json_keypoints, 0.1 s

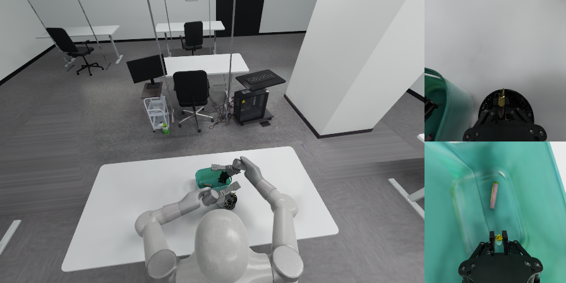R 571 -24 86, 10 49 -87, 100 -4 9, 13. L 434 -98 100, 36 -58 -73, -89 -45 -8, 10. Camera -74 37 1202, 68 -1 -73, -3 -100 -1
{"right": {"points": [559.7, -82.6, 190.0, 554.9, -23.4, 84.4, 587.9, -24.8, 87.3]}, "left": {"points": [390.7, -28.4, 187.0, 420.7, -105.2, 98.5, 447.5, -91.6, 100.9]}}

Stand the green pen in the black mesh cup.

{"right": {"points": [560.8, -78.8, 174.7, 562.3, -20.0, 69.6, 582.2, -20.8, 71.4]}, "left": {"points": [389.4, -29.7, 175.6, 423.6, -104.3, 87.5, 441.4, -95.4, 89.1]}}
